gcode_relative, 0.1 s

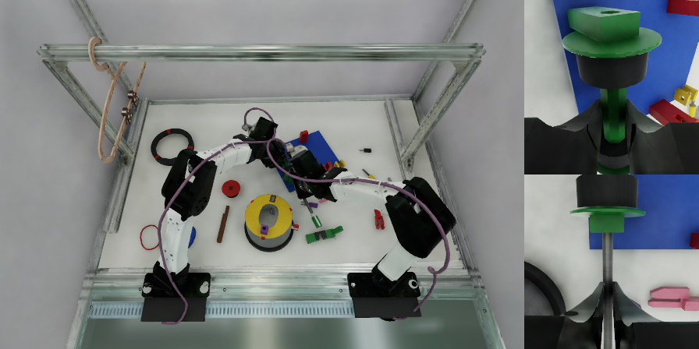R 305 -83 62, 55 22 -81, 38 -93 0, 10. L 429 -29 54, 46 -38 -80, 32 -78 55, 22. Camera -167 16 969, 51 3 -86, -1 -100 -4

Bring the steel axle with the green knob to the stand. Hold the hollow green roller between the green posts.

T1 G91 G1 X2.7 Y1.2 Z0.2 A0.4 B-0.3 C-0.1 S0.0
T2 G91 G1 X0.0 Y0.0 Z0.0 A0.0 B0.0 C0.0 S8.6
